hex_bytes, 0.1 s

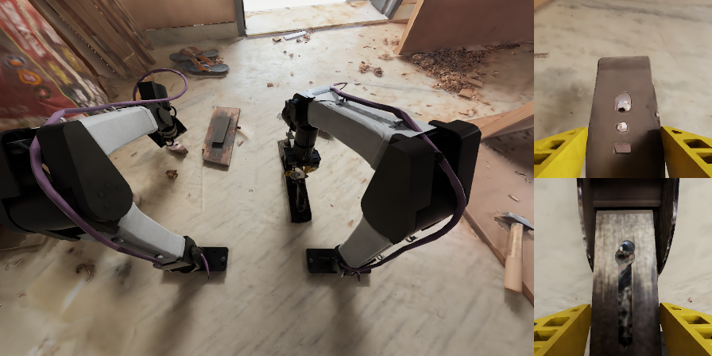R 107 471 226, 2 97 -22, 99 1 13, 55. L -382 469 386, -48 77 41, 66 1 75, 59. Camera 570, 0 92 39, 100 0 0

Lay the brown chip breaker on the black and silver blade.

8007FA804800800800D61800800800800800800CE3
